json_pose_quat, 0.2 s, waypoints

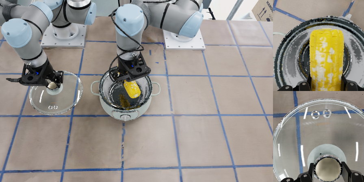R 447 -322 112, 0 0 -100, -2 -100 0, 48. L 471 11 190, 1 0 -100, 40 -91 0, 45. Camera 867 0 804, -49 6 -87, 3 100 6
{"right": {"position": [0.447, -0.322, 0.112], "rotation": [0.000, -1.000, 0.010, -0.002], "gripper": 0.048}, "left": {"position": [0.471, 0.011, 0.190], "rotation": [0.001, 0.978, 0.207, 0.002], "gripper": 0.045}}

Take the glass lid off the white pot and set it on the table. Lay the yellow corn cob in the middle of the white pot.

{"right": {"position": [0.443, -0.322, 0.057], "rotation": [0.001, -1.000, 0.010, 0.001], "gripper": 0.008}, "left": {"position": [0.470, 0.007, 0.104], "rotation": [0.000, 0.978, 0.208, 0.001], "gripper": 0.005}}
